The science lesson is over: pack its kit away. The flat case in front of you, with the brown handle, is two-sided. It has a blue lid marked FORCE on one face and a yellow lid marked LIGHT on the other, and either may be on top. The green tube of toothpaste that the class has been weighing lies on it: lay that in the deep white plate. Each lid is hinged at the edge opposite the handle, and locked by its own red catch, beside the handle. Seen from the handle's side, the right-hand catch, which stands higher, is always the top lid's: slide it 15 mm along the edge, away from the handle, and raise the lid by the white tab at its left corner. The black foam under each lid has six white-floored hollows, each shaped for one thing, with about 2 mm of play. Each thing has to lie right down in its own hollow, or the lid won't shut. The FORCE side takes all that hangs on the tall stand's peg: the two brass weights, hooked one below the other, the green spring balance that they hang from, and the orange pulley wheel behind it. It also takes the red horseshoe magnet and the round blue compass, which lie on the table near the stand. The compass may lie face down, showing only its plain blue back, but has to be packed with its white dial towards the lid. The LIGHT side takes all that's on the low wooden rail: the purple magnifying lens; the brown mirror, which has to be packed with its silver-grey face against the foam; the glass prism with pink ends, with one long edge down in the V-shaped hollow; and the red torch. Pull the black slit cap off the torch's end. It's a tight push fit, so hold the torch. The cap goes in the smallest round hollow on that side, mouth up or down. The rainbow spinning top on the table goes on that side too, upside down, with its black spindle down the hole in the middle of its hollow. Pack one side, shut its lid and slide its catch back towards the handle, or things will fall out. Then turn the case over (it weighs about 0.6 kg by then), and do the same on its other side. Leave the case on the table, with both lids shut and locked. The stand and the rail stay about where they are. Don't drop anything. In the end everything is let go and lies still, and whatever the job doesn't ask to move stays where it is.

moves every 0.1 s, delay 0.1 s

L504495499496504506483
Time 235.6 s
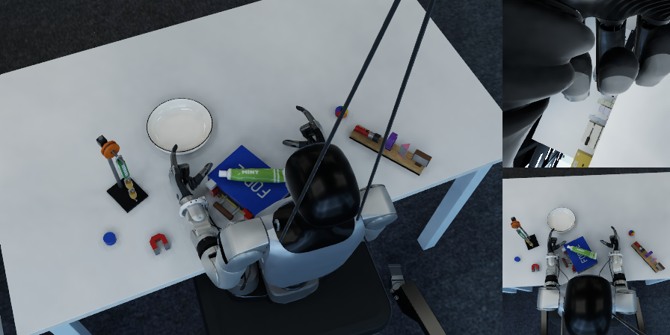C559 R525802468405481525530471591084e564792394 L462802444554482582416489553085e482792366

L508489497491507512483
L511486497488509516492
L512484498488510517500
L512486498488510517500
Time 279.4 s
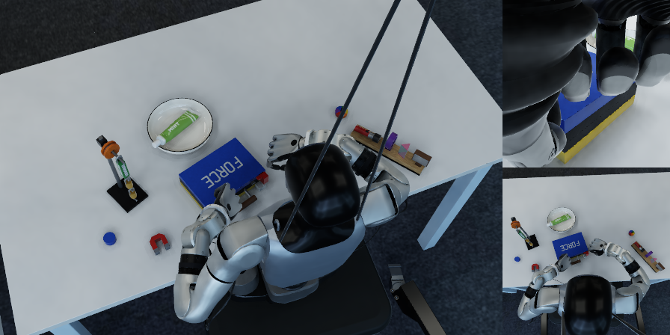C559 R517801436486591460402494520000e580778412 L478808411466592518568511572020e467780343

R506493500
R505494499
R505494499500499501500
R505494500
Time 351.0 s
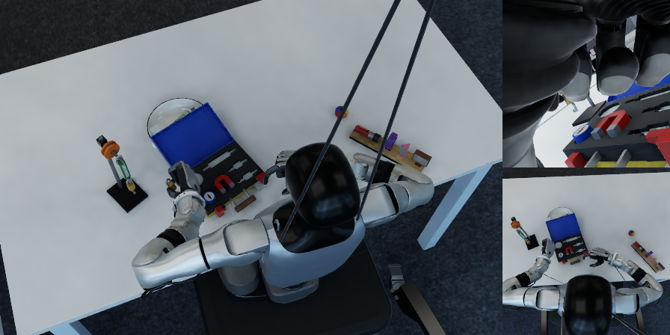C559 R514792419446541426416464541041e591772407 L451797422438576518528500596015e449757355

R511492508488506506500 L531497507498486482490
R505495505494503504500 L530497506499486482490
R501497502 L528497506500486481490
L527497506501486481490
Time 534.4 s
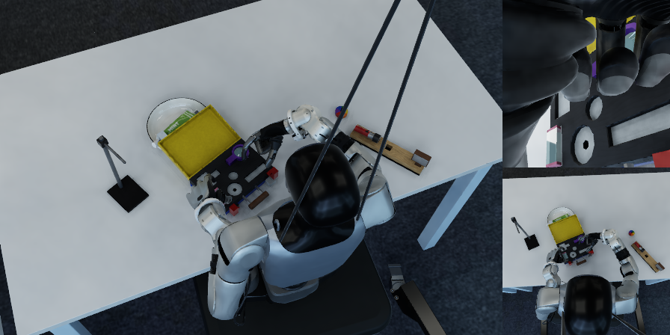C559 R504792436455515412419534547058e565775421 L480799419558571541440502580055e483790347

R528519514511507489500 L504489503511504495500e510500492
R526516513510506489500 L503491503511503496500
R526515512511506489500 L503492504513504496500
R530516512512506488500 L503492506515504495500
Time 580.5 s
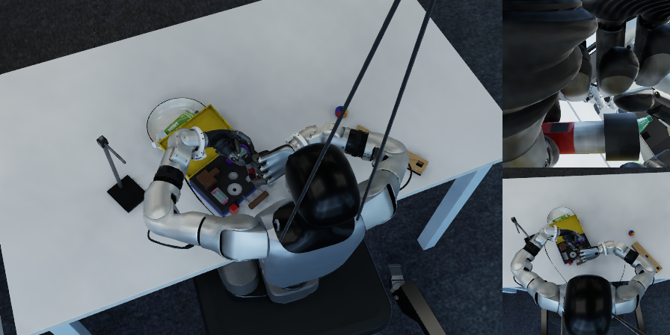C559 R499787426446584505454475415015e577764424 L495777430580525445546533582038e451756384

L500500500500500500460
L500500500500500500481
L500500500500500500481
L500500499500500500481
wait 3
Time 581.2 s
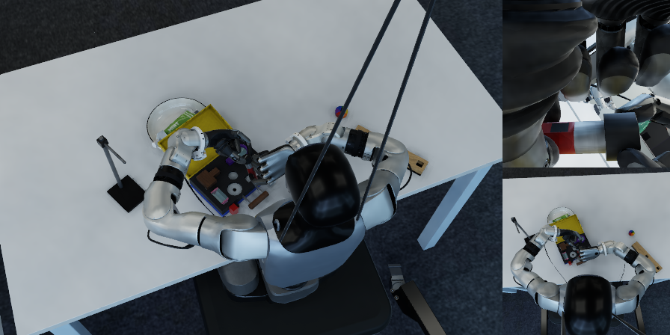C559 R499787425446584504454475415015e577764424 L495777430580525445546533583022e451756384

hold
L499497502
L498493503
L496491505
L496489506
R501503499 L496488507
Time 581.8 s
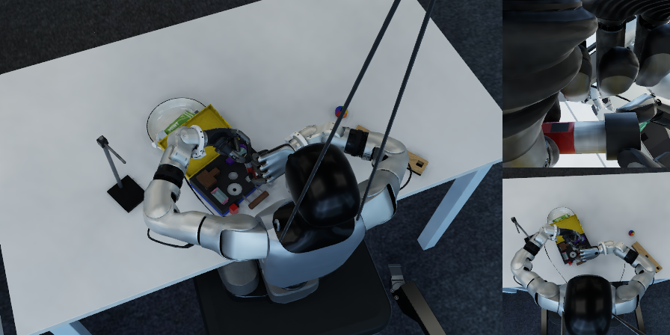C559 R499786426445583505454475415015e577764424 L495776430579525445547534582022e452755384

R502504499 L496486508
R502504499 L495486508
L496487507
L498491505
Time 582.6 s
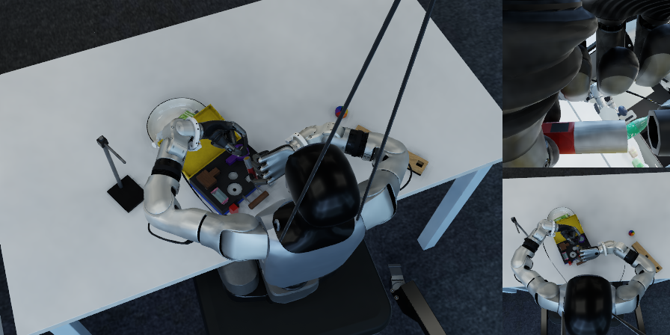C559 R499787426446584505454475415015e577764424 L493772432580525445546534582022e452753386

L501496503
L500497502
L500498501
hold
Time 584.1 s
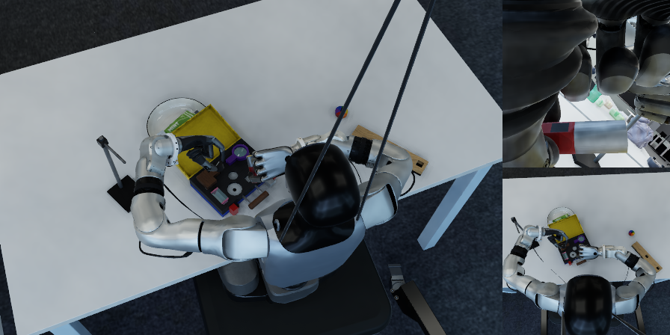C559 R500790428455589501428465440015e579767421 L477776423569551449549518585022e448752375

R500501505486518496490 L469510479517507510490
R499501505486518496490 L468511479516506510490
R499501504487518496490 L479507486511504507490
R499502504487518495490 L489504492505502504490
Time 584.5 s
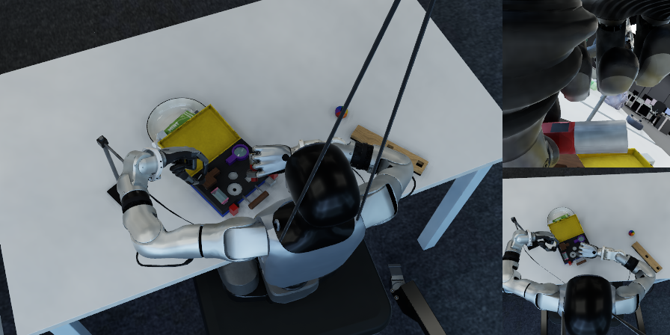C559 R500792429460592496415462464015e580770419 L467779417559568456554507584022e447752369

R500502504486518495490 L497502497
R500502503486518496490 L498503497
R500502504486518496490 L498503497
R500502504487518495490 L498503497
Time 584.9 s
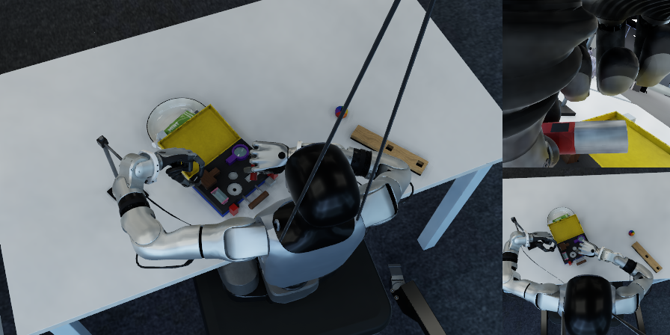C559 R500793431464593489407463490015e579773417 L466779416557570458555505583022e447752368

R500502504487518495490 L498502498
R501503504487518495490 L499502499
R501503504487518495490
R501503504487518495490
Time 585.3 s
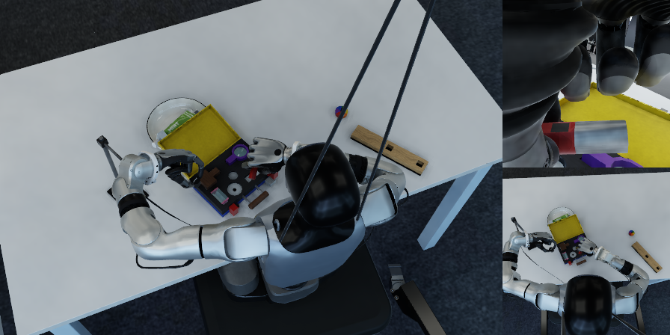C559 R501794433467593482406470516015e576777416 L465780416557570457555506583022e447752368

R501503504486518495490
R501504504487518495490
R501504504487518495490
R502504504487518495490
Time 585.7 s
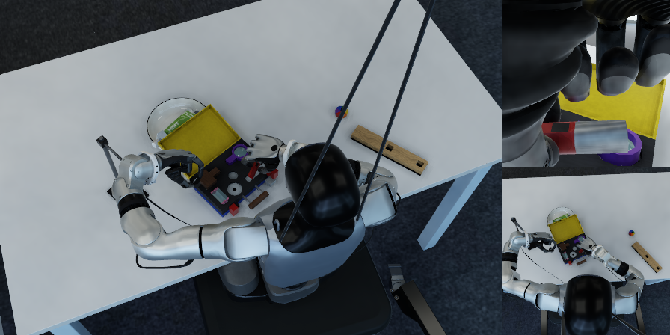C559 R501796434468591473411481540015e571779415 L465780415557570457555506583022e447752368

R502505506488518494490
R502504507488519494490
R501505507489518494490
R501506506489517495490
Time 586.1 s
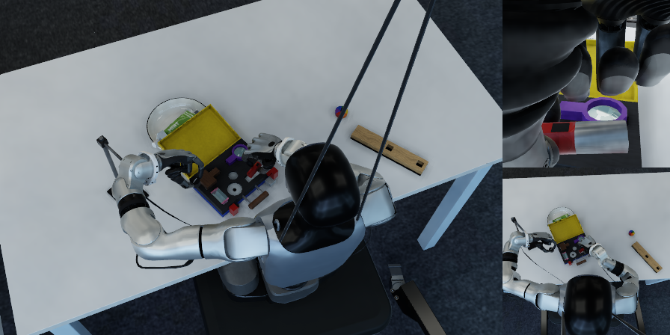C559 R501797435467588466419493559015e566781415 L465780415557570457555506583022e447752368

R499510506493511496490
R498512505497506497490
R498512505500503498490
R497508502
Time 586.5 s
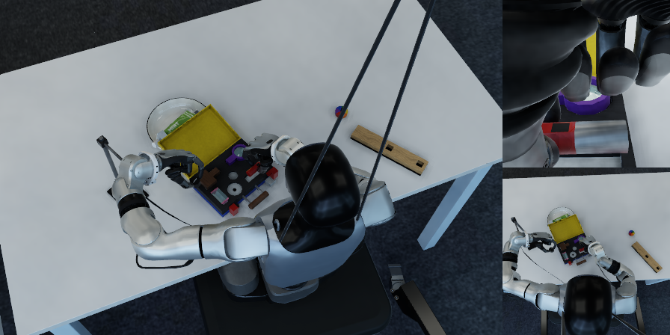C559 R501801437466586461430504571015e562782414 L465780415557570457555506583022e447752368

R497507501
R497507500
R497508499
R498509498
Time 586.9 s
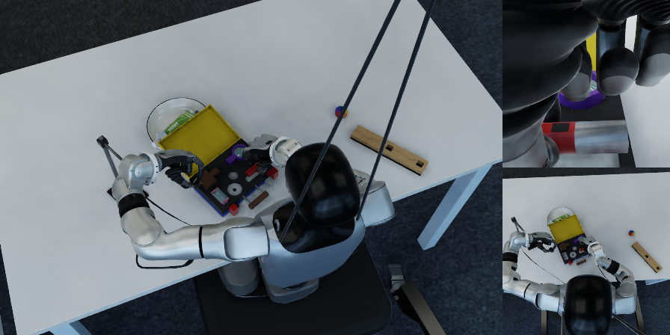C559 R501804438465586462432504573015e562782414 L465780415557570457555506583022e447752368

R497507498
R497504497
R497502497
R498501497
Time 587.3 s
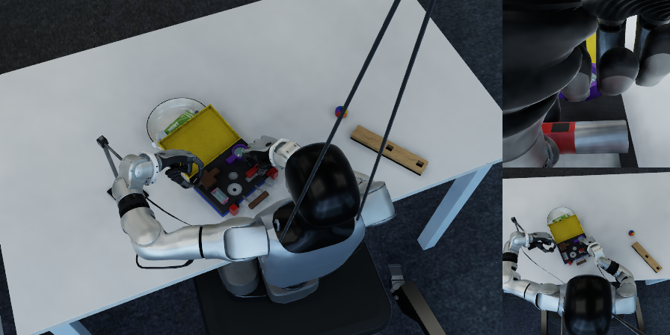C559 R501806438465586463432504573015e562783413 L465780415557570457555506583022e447752368

R498501497
R498500497
R498500497
R499500498
hold
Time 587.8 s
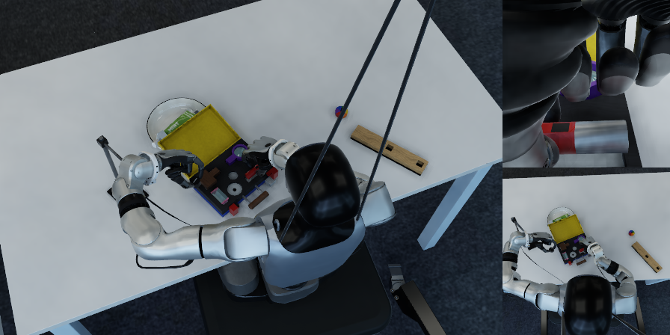C559 R501806438466586462431504572015e562783413 L465780415557570457555506583022e447752368

hold
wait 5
R500501501
R501503502499501500490
R502504502
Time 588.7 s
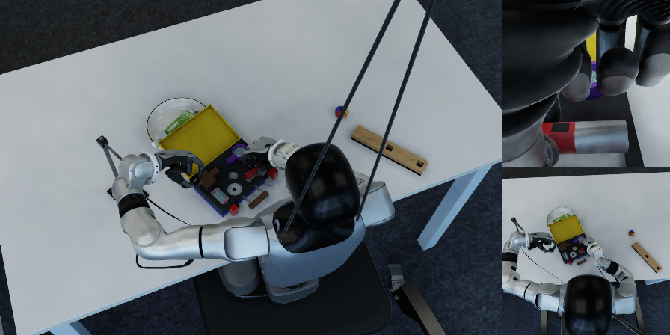C559 R500806438466586463430504572015e562783413 L465780415557570457555506583022e447752368

R502504501
R501504501
R501504501
R500505501
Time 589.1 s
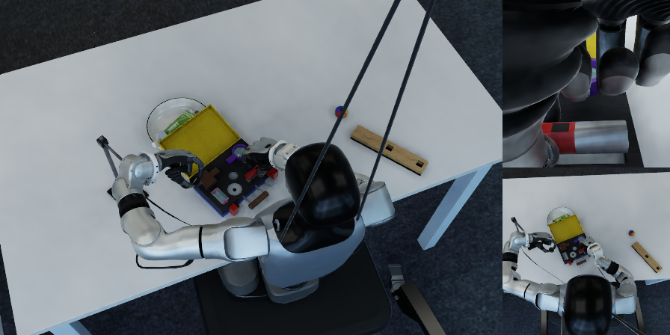C559 R501807438466586462431504572015e562783412 L465780415557570457555506583022e447752368

R500504500
R500503500
R500502499
R500502499
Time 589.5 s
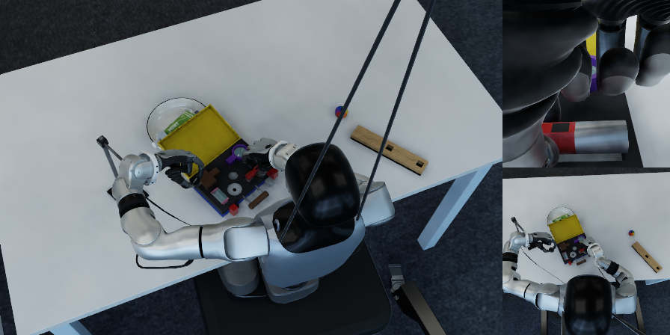C559 R501808438465586463431503572015e562784412 L465780415557570457555506583022e447752368

R500502499
R500502499
R500502499
R500502499
hold
R500500500500500500519
R500498500500500500519
R500498500500500500513
R500497500
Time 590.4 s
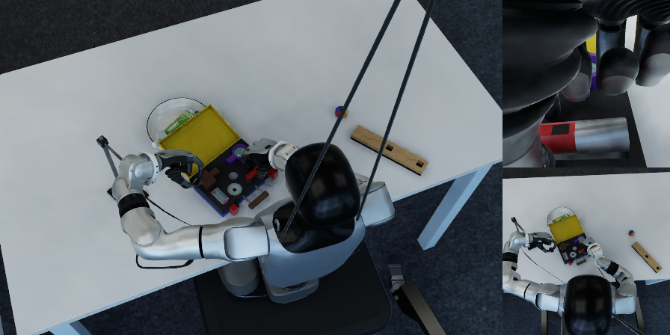C559 R501808438465586462431504572026e562784412 L465780415557570457555506583022e447752368

R499497501
R499497501
R499497501
R499497501
R499497501
R500498501
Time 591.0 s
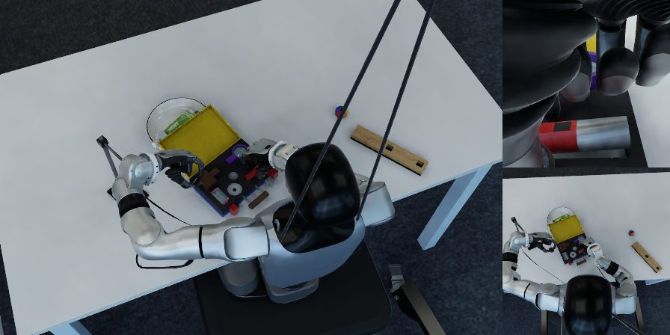C559 R500808438466586462431505572026e562784412 L465780415557570457555506583022e447752368

hold
hold
hold
hold
R500500500500500500482
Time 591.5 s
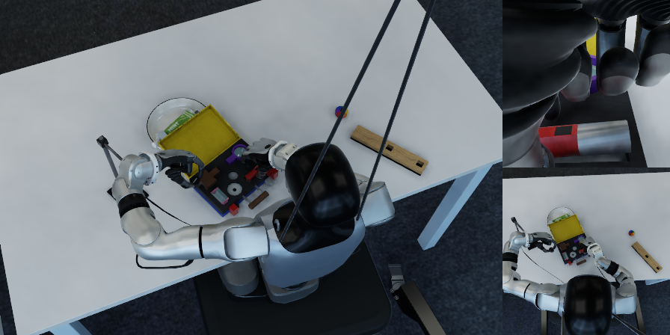C559 R500807438465586462431504572026e562784412 L465780415557570457555506583022e447752368

R500500500500500500482
R500500500500500500490
hold
hold
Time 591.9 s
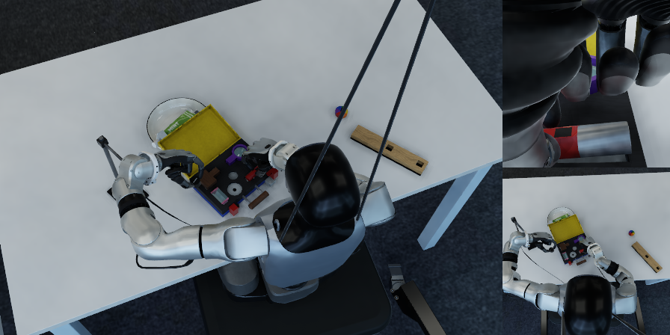C559 R500807438465586462431504572012e562784412 L465780415557570457555506583022e447752368

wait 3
R498500500
R496499499
R496499499
R498501499
hold
hold
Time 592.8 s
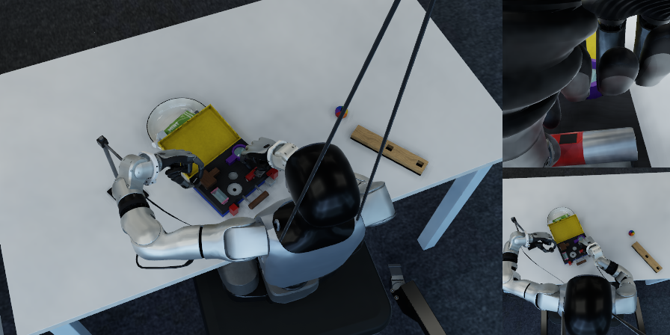C559 R499807438465586463431503572012e561784412 L465780415557570457555506583022e447752368

R499501499499500499521
R499501499499500499521
R500501500500500499512
hold
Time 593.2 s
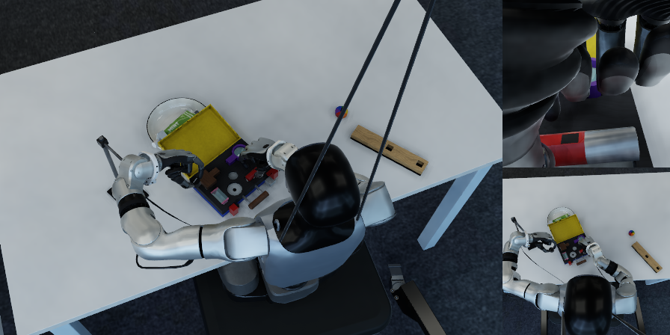C559 R499807438465586462431504572025e561783413 L465780415557570457555506583022e447752368

hold
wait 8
R501500500502500502500
R503500500504500504500
R502499499504500504500
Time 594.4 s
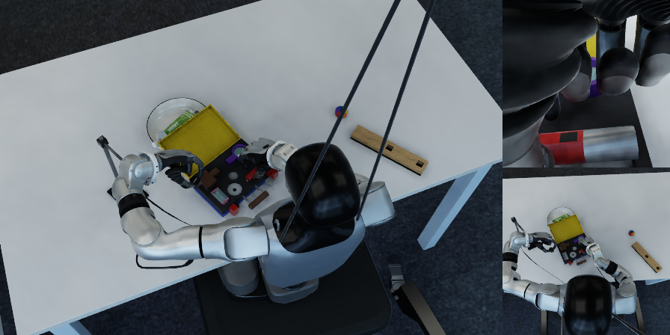C559 R500807438465586463431503572026e561784412 L465780415557570457555506583022e447752368

R500499499502500503500
R499499499501500501472
R500500499500499500472
R500500499500499500492
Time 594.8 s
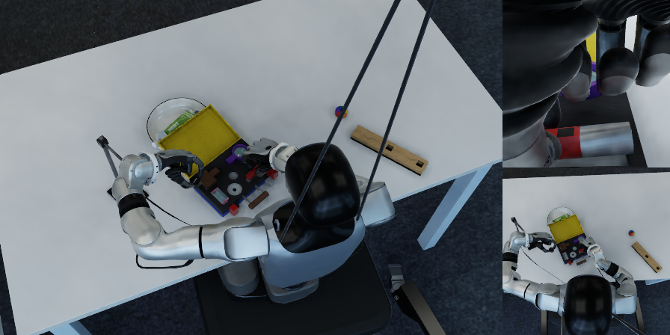C559 R500807438463586466431499573005e562784411 L465780415557570457555506583022e447752368

hold
hold
hold
hold
hold
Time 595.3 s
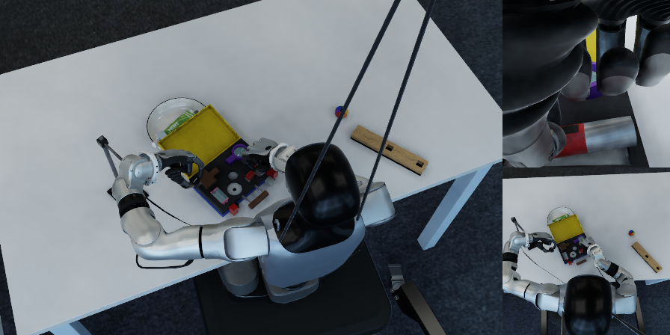C559 R500807438463586466431499572000e562784411 L465780415557570457555506583022e447752368

hold
hold
R500500499500500500529
R500499500500500500529
R501501501499500500520
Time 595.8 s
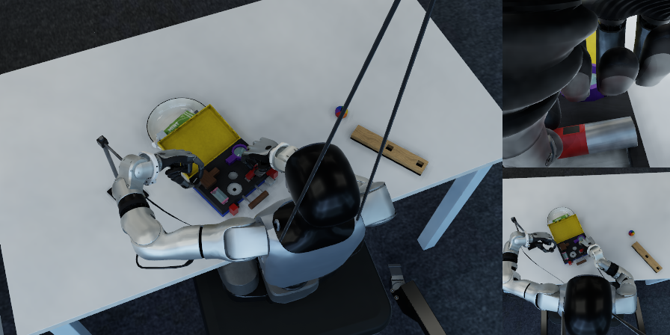C559 R500807438462586466431498572015e562784411 L465780415557570457555506583022e447752368

R502502502499500500505
R503503502
R503505502
R501504502
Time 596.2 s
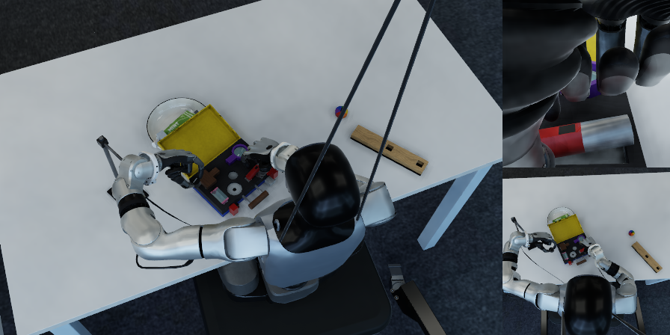C559 R500807438462586465431499572025e563784411 L465780415557570457555506583022e447752368

R500502501
R500501501500500499483
R500501501501500500483
R500501501501500500491
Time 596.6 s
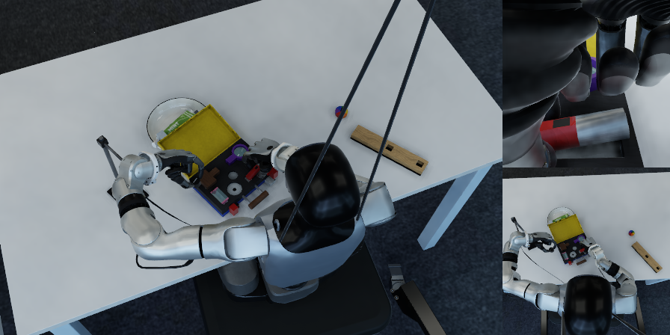C559 R501808439462586465431499572018e563784411 L465780415557570457555506583022e447752368

hold
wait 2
R500501500500500499507
hold
R500501499500502499500
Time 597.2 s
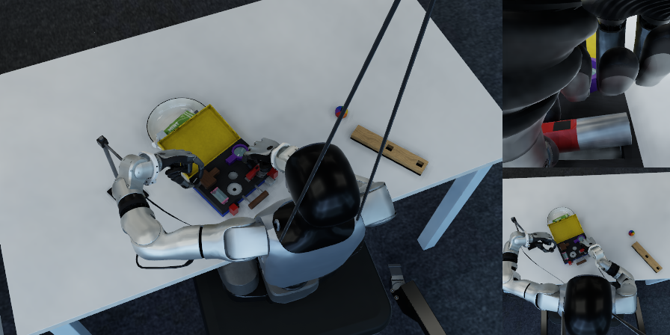C559 R501808439462586465431498572015e563785411 L465780415557570457555506583022e447752368

R500501498500503500500
R499501497499504500500
R499501496499505500500
R498501496499503500500
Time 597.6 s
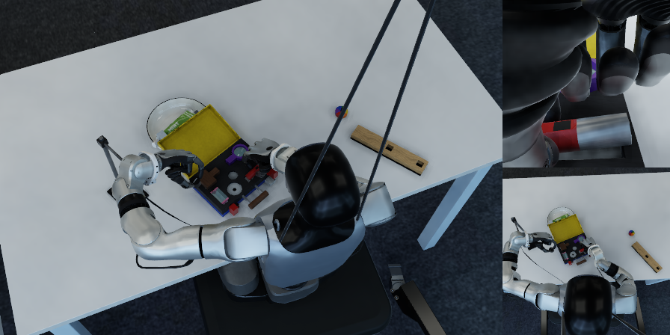C559 R501808439461586467433499574015e562785411 L465780415557570457555506583022e447752368

R498500497
R498500497
R498500497
R498500497
R498501497
R498500497
R498500497
R498499497
R497497496
R498497496
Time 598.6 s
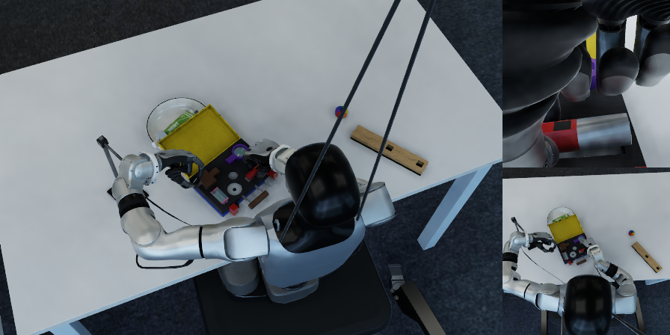C559 R501808439461586468435499576015e562785410 L465780415557570457555506583022e447752368

R498498497
R498497498
R498497499
R498497499
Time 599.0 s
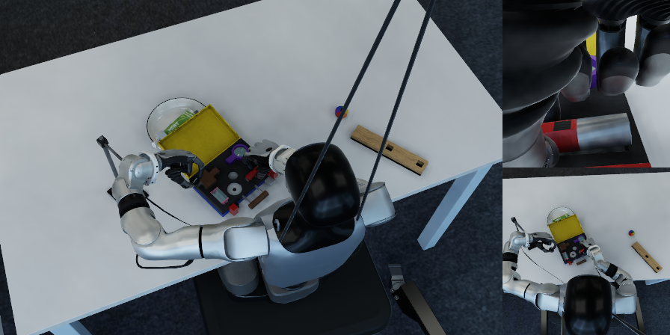C559 R500808438461586467435500576015e562785410 L465780415557570457555506583022e447752368

R498498499
R498498499
hold
hold
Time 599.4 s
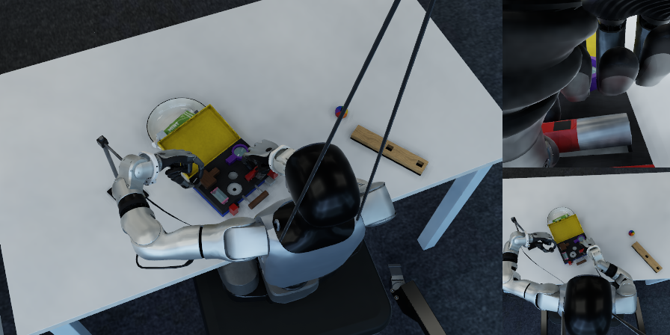C559 R500808437461586467435499576015e561785410 L465780415557570457555506583022e447752368

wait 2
R500501500
R500502500
R500501500501500500518
R500500500500500500518
R501500500500500500511
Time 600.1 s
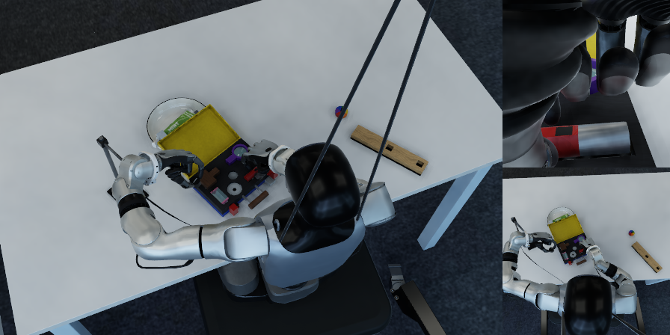C559 R500808438461586468434499576021e561785410 L465780415557570457555506583022e447752368

hold
hold
R501501501
R501502501
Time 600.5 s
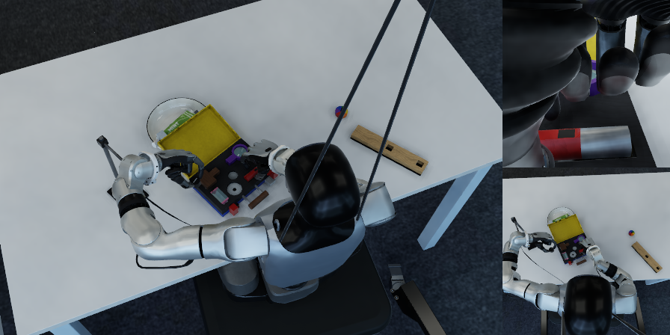C559 R500807437461586468434498575026e561785410 L465780415557570457555506583022e447752368

R501502500
R501502500
hold
R501496500
R501491500
R501486499
R501482500
R503479496501499501500
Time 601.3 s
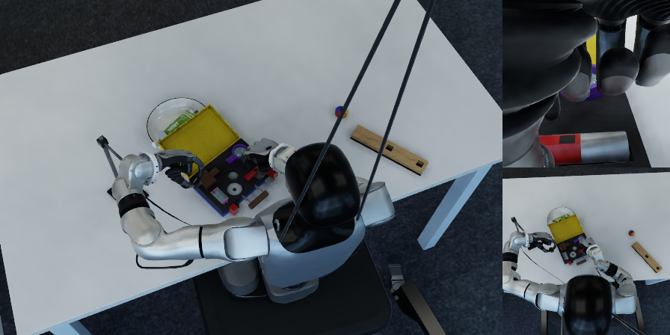C559 R500805437461586467434500575026e561784411 L465780415557570457555506583022e447752368

R504476492501498502500
R502481488500494505500 L510507509502502503490
R500486486500492508500 L519514517504504506490
R499491484499489509500 L526520523505505508490
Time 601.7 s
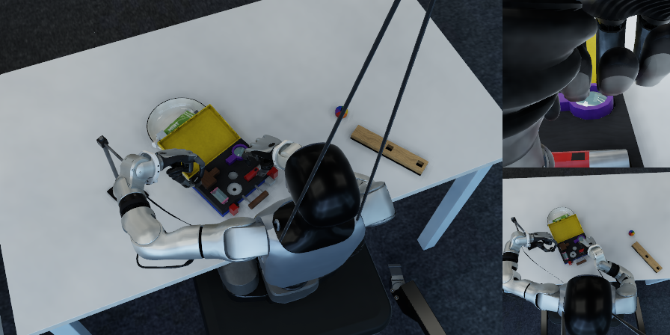C559 R501799434460585465432497573026e563784412 L467781417556571458555506583022e447753369

R498494488500492506500 L517515515503504507490
R498494488500491507500 L518516516503504507490
R498495486500490508500 L521517519504504508490
R498495482499488510500 L527521524505505508490
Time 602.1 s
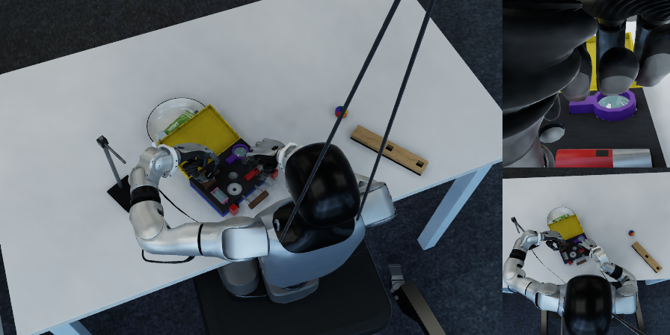C559 R501797430457581460425492566027e566784411 L475787424548577459559506580022e449756374

R498495487499491507500 L516514516503503507490
R498495486499490507500 L516515517503504507490
R498495485500490508500 L516516518504504507490
R498496483499489509500 L520518519504504507490
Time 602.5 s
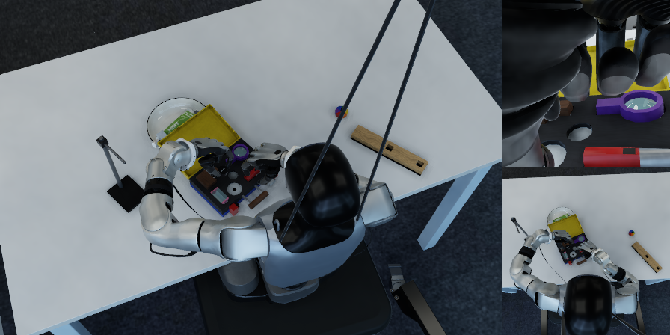C559 R501796426454577455419485557027e570785408 L482792430541582460563507578022e451760380

R498496487499491507500 L512514514503502506490
R498496486499490507500 L507513511503502505490
R498496485499490508500 L502513509502502503490
R499496484499490508500 L501513507502502502490
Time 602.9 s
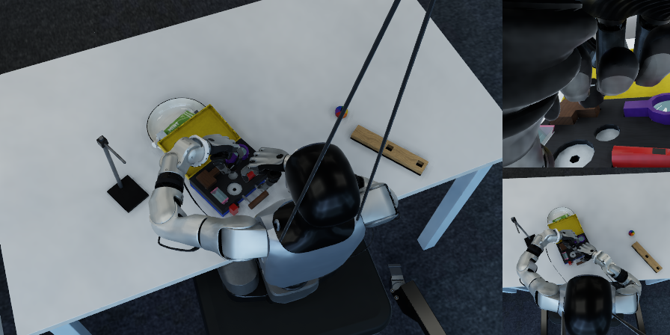C559 R500795422453573450415478548027e573785407 L486798435535585462564508576022e454763385

R499496486499491507500 L501511505
R499497490499494504500 L501506503
R499498494499497502500 L501505502
R500499497 L501505502
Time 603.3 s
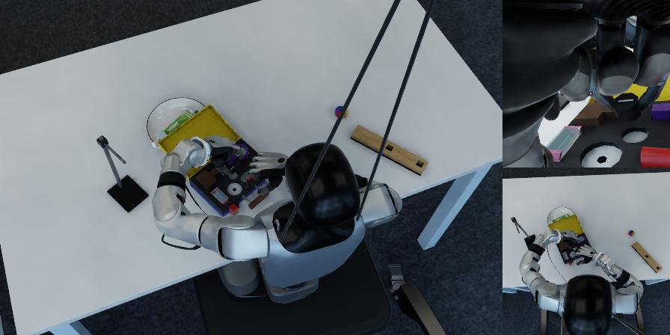C559 R500794418453569445413473541027e575785406 L486802436535586462564508576022e456764386

R500500498 L502507502
R500500498 L501507502
R500500498 L501506501
L501503501
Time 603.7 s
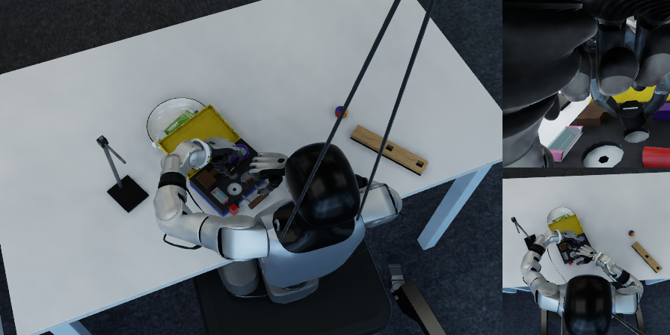C559 R500794418453569445413473540027e575785406 L486804437535586463564507576022e457765387

L502501501
L503500500
L503499501
L503499501
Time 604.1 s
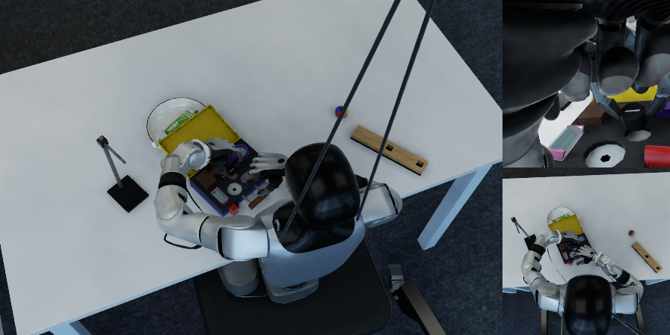C559 R500794417453569445413473540027e575785406 L486805437534586463564508576022e457765387

L502499501
hold
hold
hold
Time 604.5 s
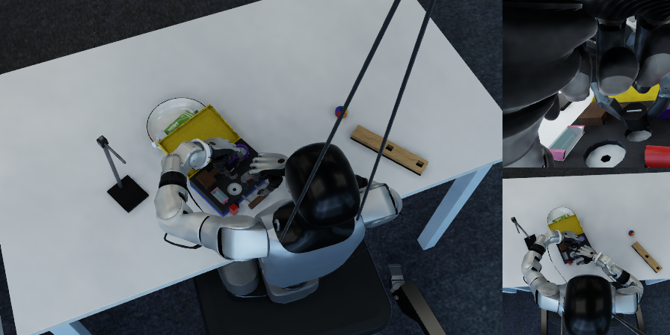C559 R500794417453569444413473540027e575785406 L486805437534586463565507576022e457765388

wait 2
L500502498
L500504497
L500505497
L499506497
L499505498
